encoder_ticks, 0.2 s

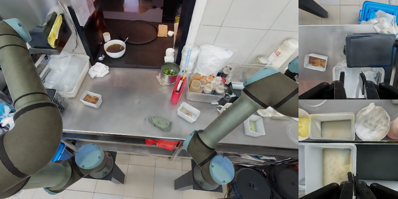R joints 40 -52 63 -106 -94 -48, 581 -823 174, 0 -11 -99, 2 99 -11, 3. L joints 129 -97 87 -88 -97 39, 300 682 405, 17 0 -99, 0 100 0, 30. Camera -141 31 957, 55 3 -84, 9 -100 2
2502,1451,2763,843,976,1502,3,3514,945,3038,1049,945,2497,30

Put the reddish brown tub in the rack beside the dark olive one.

2503,1485,2806,774,973,1502,0,3514,945,3038,1049,945,2497,30
